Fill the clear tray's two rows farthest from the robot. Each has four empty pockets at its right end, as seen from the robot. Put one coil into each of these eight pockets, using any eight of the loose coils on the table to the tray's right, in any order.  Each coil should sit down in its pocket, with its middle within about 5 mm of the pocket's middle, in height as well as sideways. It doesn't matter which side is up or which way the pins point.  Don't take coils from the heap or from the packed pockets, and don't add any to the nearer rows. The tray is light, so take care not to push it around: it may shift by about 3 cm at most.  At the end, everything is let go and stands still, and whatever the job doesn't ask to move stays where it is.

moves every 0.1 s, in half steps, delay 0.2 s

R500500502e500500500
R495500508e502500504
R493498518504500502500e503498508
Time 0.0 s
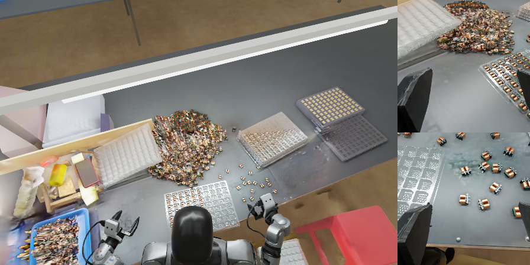C555 R565759332466560572592505539080e563742261 L428739313527529592596495473080e448746248

R488496527506500504500e507498513
R482496535508498507500e509496517
R477496543507498509500e513496521
R475496546507500511500e514494525
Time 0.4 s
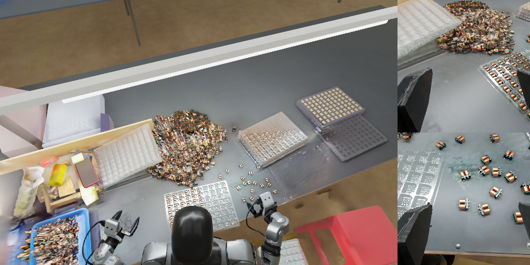C555 R564759335466559573592506538080e564741262 L428739313527529592596495473080e448746248

R471496550505502512500e514492527
R469498550503504512500e514492531
R470500552501506512500e516490533
R471504548499508512500e516488533
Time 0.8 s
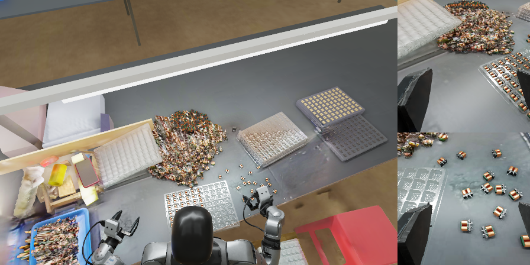C555 R561758343464554576592509537080e566740266 L428739313527529592596495473080e448746248

R473508546495510512500e516486533
R475508544493512512500e516484535
R479512541489514509500e516482537
R486516535487518507500e514480535
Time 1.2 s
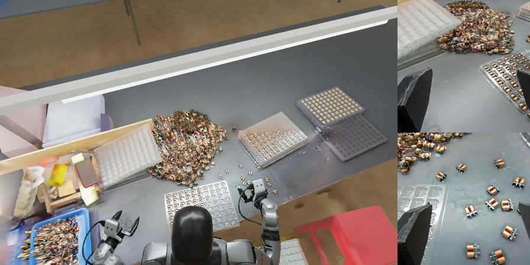C555 R557760352466553577594514532080e569738272 L428739313527529592596495473080e448746248

R492520530484520505500e514480535
R498522524482522505500e512478533
R507522518478524501500e512476533
R511524511476526498500e512476531
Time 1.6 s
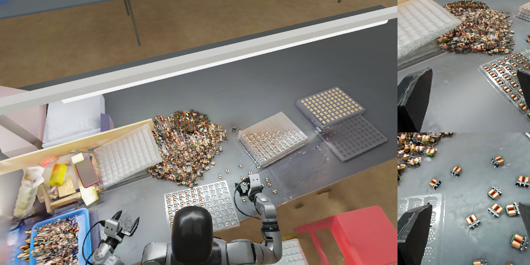C555 R555763358473559576596519520080e571735278 L428739313527529592596495473080e448746248

R518524503476526496500e510476529
R524524496474526494500e510476525
R530518494476526492500e508474525
R535512492477526490500e508474525
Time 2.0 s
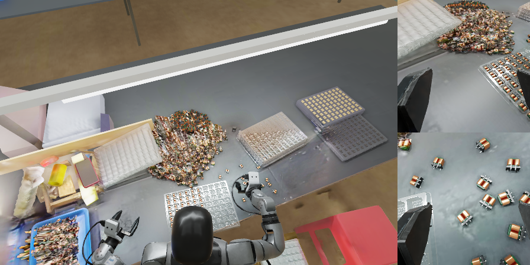C555 R558769359486571569599517502080e573731283 L428739313527529592596495473080e448746248

R533512488477526490500e507478520
R533508486479524491500e505480518
R533504486483522491500e505480516
R531500488485520491500e505482512
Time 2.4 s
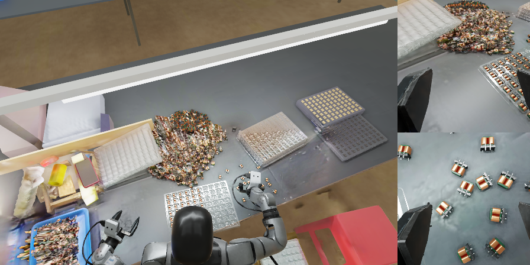C555 R563772357500580560599510487080e574727287 L428739313527529592596495473080e448746248

R526494494488516493500e503484512
R518494497492512495500e501488510
R514492501496508498500e502490506
R508490505e502494504
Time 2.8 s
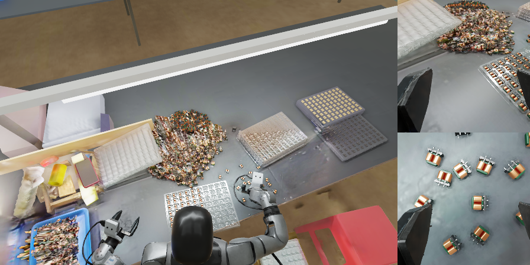C555 R569775354511587549597501475080e575725289 L428739313527529592596495473080e448746248

R505486508
R503486510
R503486510
R503486510
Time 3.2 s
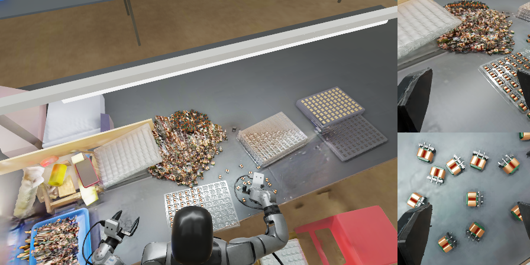C555 R569775352513588546596500473080e575724289 L428739313527529592596495473080e448746248

R503486510
R503486510
R503486510
R503486510
R503486510
R501490508
R502496504
hold
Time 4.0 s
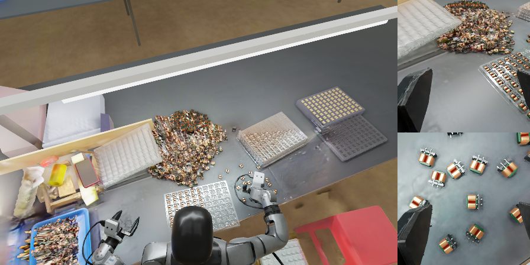C555 R570774353513587547596500473080e575724289 L428739313527529592596495473080e448746248

hold
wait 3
R500502502500500498460
R502506502500500498460
R502514502500502500468
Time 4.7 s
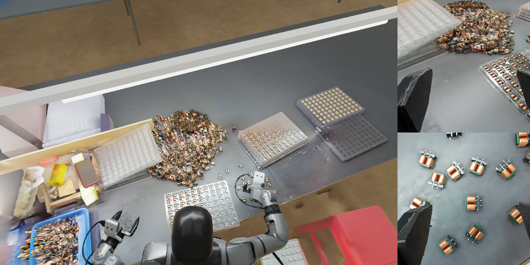C555 R570774354513587547596500472080e575723290 L428739313527529592596495473080e448746248

R500520502500502500487
R498518502
R498518500e488520501
R498518500e488520501
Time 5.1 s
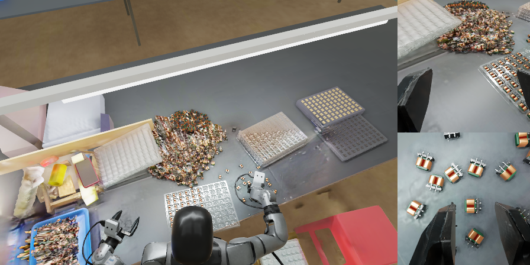C555 R571775354514587547596500471035e575724290 L428739313527529592596495473080e448746248

R502514500
R506514498
R498520496
R498520496
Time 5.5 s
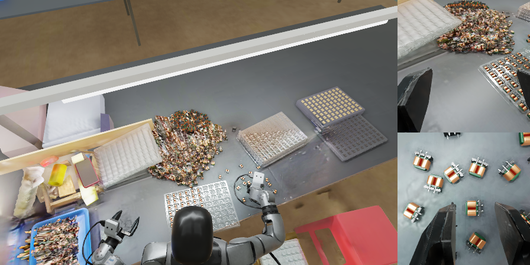C555 R570777355514587548596500471035e573727290 L428739313527529592596495473080e448746248

R498520496
R496520494
R496520494
R496518496
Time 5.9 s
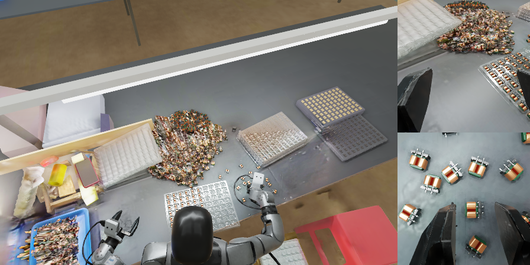C555 R571779355515587548596500471035e573728290 L428739313527529592596495473080e448746248

R498516496
R496516494
R496514496
R494514496
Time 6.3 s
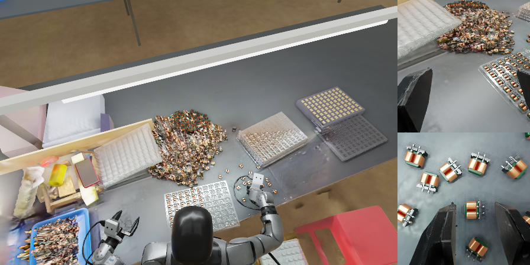C555 R571781355515587548596500471035e572728290 L428739313527529592596495473080e448746248

R496516494
R496514496
R496514494
R496514494
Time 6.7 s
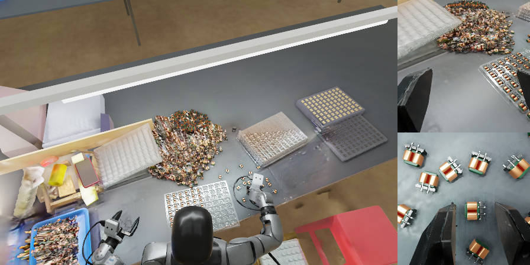C555 R571782355515587548596500471035e572729290 L428739313527529592596495473080e448746248

R496510496
R496510496
R494508496
R494506496
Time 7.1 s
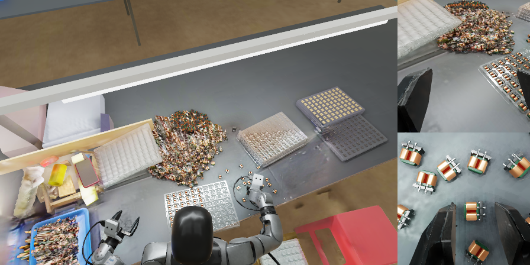C555 R571783355515587548596500471035e572729290 L428739313527529592596495473080e448746248

R494506496
R494506496
R494506498
R494506496
R494506496
R494506496
R494506496
R494506496
R494506496
R494506496
R496504498
R496504498
hold
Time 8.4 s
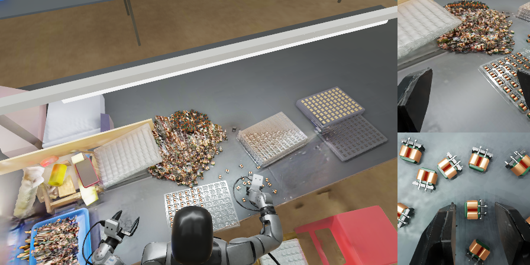C555 R571784355514587548596500471035e572729290 L428739313527529592596495473080e448746248

hold
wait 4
R500500500500500500466
R502500500500500500466
R500500500500500500480
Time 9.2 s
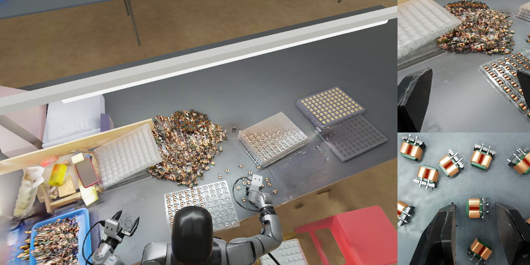C555 R570784354514587547596500471028e572729290 L428739313527529592596495473080e448746248

R502500500500500500481
R502500500500500500481
R502500500500500500481
R502488500
R502476500
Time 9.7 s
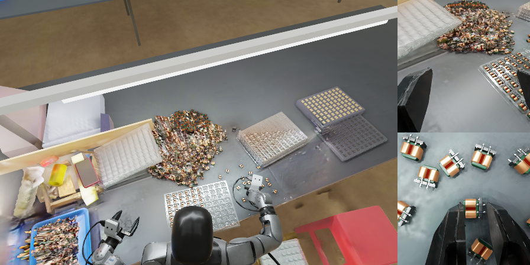C555 R570784354514587547596500472020e572729290 L428739313527529592596495473080e448746248

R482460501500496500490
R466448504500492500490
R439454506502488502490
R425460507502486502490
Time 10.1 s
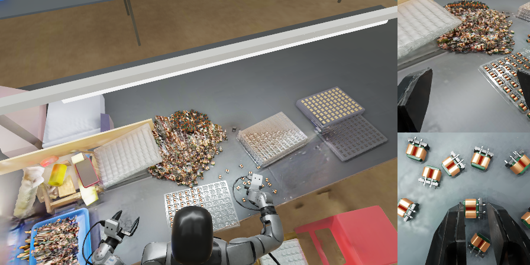C555 R569781354514587547596499473020e572729290 L428739313527529592596495473080e448746248

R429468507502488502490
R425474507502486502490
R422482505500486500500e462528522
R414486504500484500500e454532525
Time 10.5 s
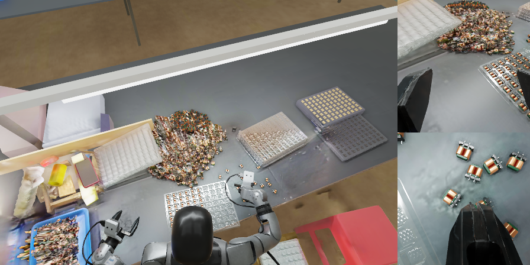C555 R557774355511587548598500480001e570730292 L428739313527529592596495473080e448746248

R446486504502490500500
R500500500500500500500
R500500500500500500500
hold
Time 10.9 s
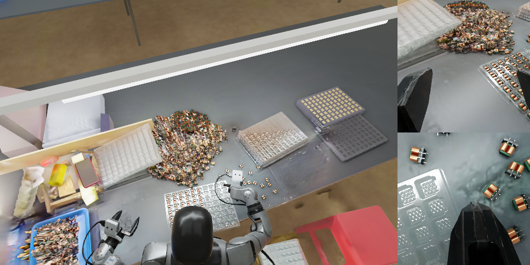C555 R545773355507587548599500487000e564734295 L428739313527529592596495473080e448746248

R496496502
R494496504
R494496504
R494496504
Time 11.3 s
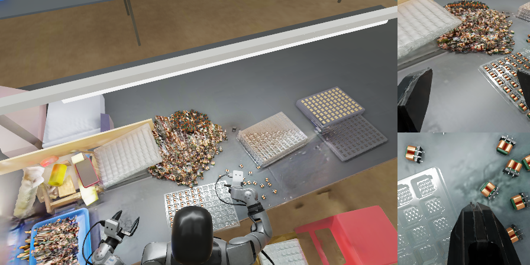C555 R546774355507588548599500486000e565734295 L428739313527529592596495473080e448746248

R496496504
R496496504
R510496501502492500534
R524496500502484500534
R540498497502476500524
R550498497502474500506
R534500498500482500500
R530504500500484500500
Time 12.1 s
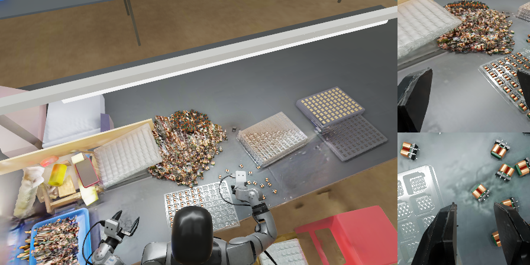C555 R550774354502587549600500496033e569731293 L428739313527529592596495473080e448746248

R526508498500482502500
R536508496500482498500
R526512498500482500500
R522512499500486500500
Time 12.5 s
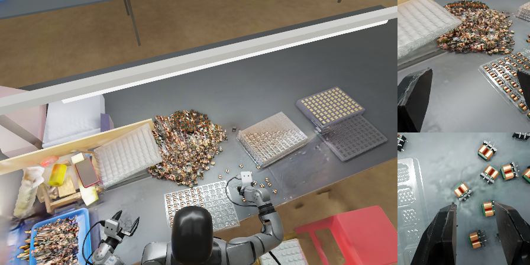C555 R556774354496587549600500507034e573726291 L428739313527529592596495473080e448746248

R520512499500488500500
R520510499500490500500
R516512499500492498500
R514514501500492498500
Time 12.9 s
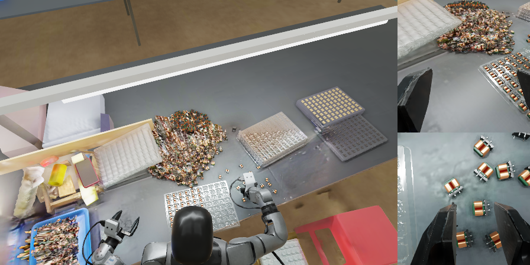C555 R559776353491587549599501517034e575724290 L428739313527529592596495473080e448746248

R510510501
R510504503
R508500505
R508500503
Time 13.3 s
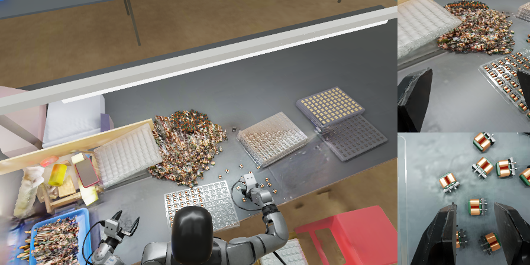C555 R560779353488587548598501522034e575723290 L428739313527529592596495473080e448746248

R506496504
R506496502
R506496502
R506496502
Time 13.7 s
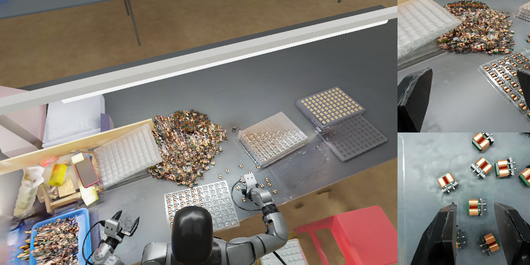C555 R560779353489587548598501522034e575723290 L428739313527529592596495473080e448746248

R506496502
R504496502
R506496502
R506496502
R506496502
R506496502
R506496502
R504498502
R502498502
R502498502
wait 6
R502504502
R500508500
R500514500
R496520498
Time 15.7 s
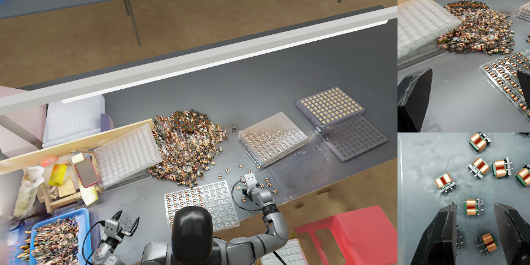C555 R561779353489587549598500521034e575723290 L428739313527529592596495473080e448746248

R496520496
R496520496
R496520496
R496520494
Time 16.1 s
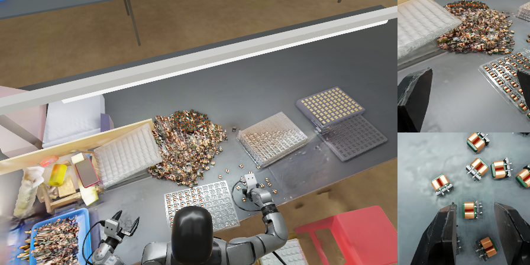C555 R561780354490586549598500521034e575724290 L428739313527529592596495473080e448746248

R496518494
R496518496
R496516496
R496516496
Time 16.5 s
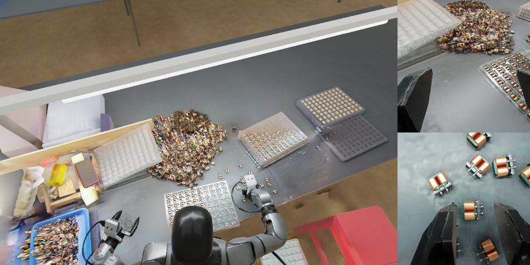C555 R561783353490586549598500521034e574725290 L428739313527529592596495473080e448746248

R494514496
R494516496
R494516496
R496514496
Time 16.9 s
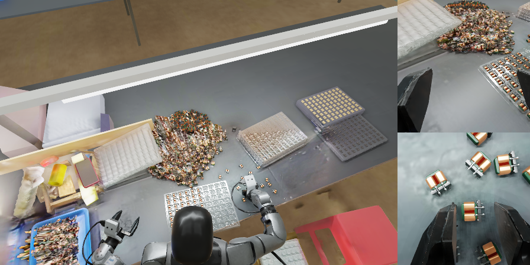C555 R562784354490586549598500520034e574726290 L428739313527529592596495473080e448746248

R496508496
R496508494
R494508494
R494508494
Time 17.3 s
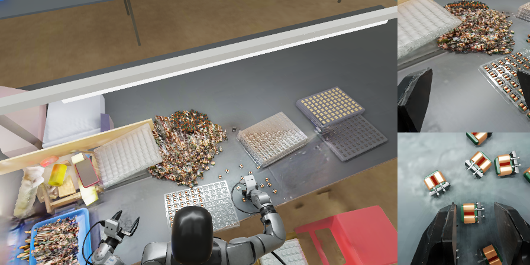C555 R562785354490586550598500520034e574726290 L428739313527529592596495473080e448746248

R494508494
R494508494
R494508494
R494500494
R494492494
R494494494
R498494498
R500494502502500502467
R500494502502500502467
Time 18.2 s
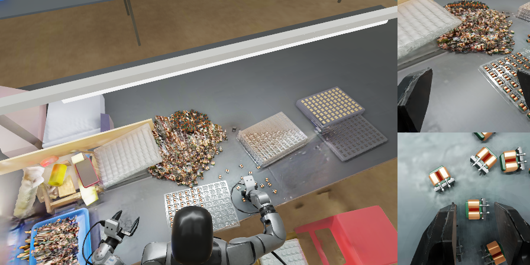C555 R561785353490587548598500522034e574726290 L428739313527529592596495473080e448746248

R500494502502500502481
R502494502502500500481
R502494502502500500481
R502494504
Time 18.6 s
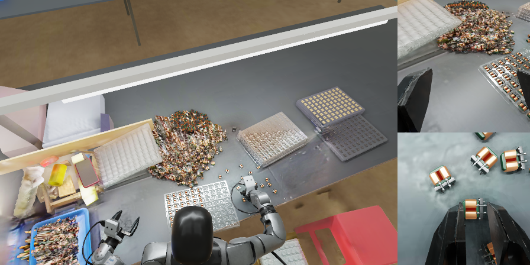C555 R561785353489587548598500522020e574726290 L428739313527529592596495473080e448746248

R502494504
R502494504
R502494504
R502494504
R502494504
R502494504
R502496504
R502498502
hold
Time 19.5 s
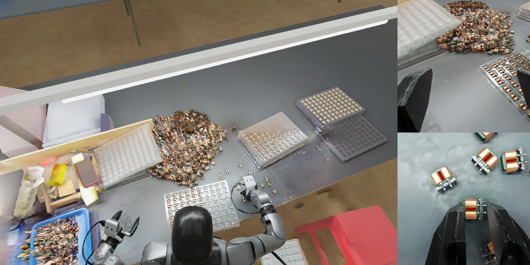C555 R560784353489587548598500522020e574726290 L428739313527529592596495473080e448746248

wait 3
R502494502
R502490502
R500482500
R496474500
R476464502
R456460503
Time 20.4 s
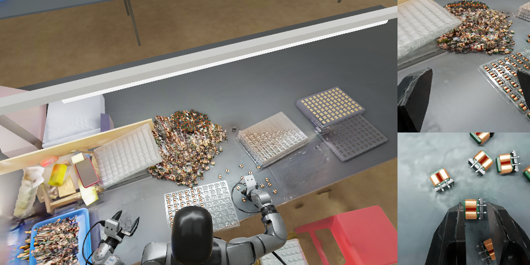C555 R561783353489587548598500522020e574725290 L428739313527529592596495473080e448746248

R433464506
R418474505
R426482503
R428486503
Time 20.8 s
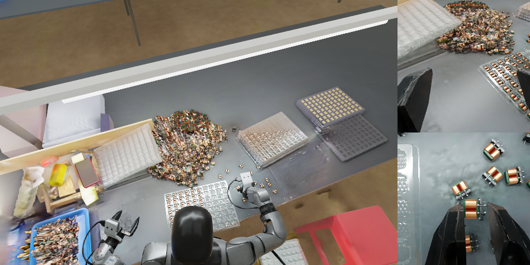C555 R554776354490587549598499521020e573725292 L428739313527529592596495473080e448746248

R424488505
R416488504
R416492504
R416494504
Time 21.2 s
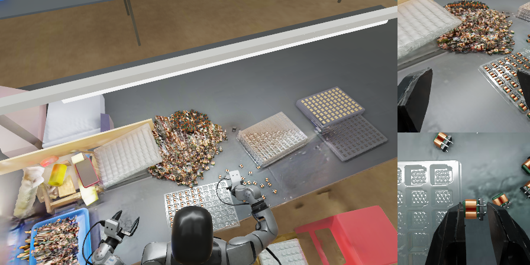C555 R541774355490587549598500521020e567729296 L428739313527529592596495473080e448746248

R418500503498494502490
R422504501
R420508501
R430508499
